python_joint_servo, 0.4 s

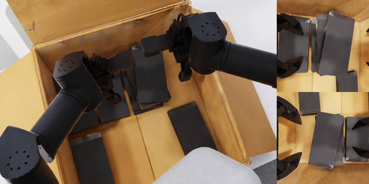R joints -55 -40 69 -90 14 51 74, 487 -231 89, 1 6 -100, 99 -12 0, 92. L joints -66 8 -90 -53 15 32 -53, 511 -28 36, -2 -31 -95, -99 11 -1, 70. Camera 148 47 1132, 28 -12 -95, -40 -92 0
right.servo_j([-0.958, -0.701, 1.207, -1.574, 0.237, 0.896, 1.287])
right.gripper.move(0.092)
left.servo_j([-1.155, 0.136, -1.571, -0.921, 0.257, 0.550, -0.921])
left.gripper.move(0.070)

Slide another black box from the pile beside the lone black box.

left.servo_j([-1.186, 0.157, -1.607, -0.942, 0.235, 0.595, -0.953])
left.gripper.move(0.060)
